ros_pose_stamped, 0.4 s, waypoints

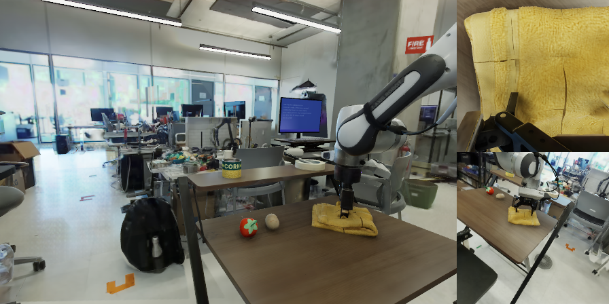R 721 -84 22, 2 -2 -100, -67 74 -3, 89. Camera 246 542 332, 90 -40 -16, -41 -91 2
pose: {position: {x: 0.7214, y: -0.0842, z: 0.0218}, orientation: {x: -0.358, y: 0.934, z: -0.013, w: 0.004}}
gripper: {position: 0.0888}

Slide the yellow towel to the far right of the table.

pose: {position: {x: 0.7257, y: -0.0870, z: 0.0168}, orientation: {x: -0.357, y: 0.934, z: 0.000, w: -0.001}}
